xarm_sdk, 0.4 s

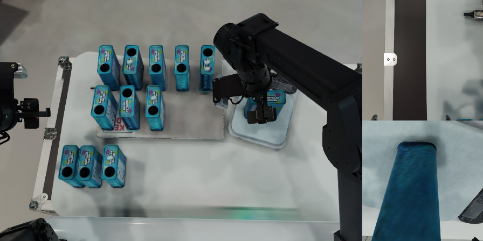R 342 -154 114, -2 -32 -95, 100 1 -3, 86. L 282 373 180, 46 1 -89, 1 -100 -1, 44. Camera 0 1 872, 36 5 -93, 3 -100 -4
right.set_servo_cartesian([341.7, -154.4, 113.9, -178.3, 18.7, 91.0])
right.set_gripper_position(834)
left.set_servo_cartesian([281.8, 372.8, 179.9, -179.5, -27.5, 0.3])
left.set_gripper_position(424)

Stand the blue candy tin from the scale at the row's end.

right.set_servo_cartesian([342.9, -157.7, 115.3, -179.0, 20.0, 90.7])
right.set_gripper_position(831)
left.set_servo_cartesian([281.9, 372.7, 179.9, -179.5, -27.5, 0.3])
left.set_gripper_position(414)
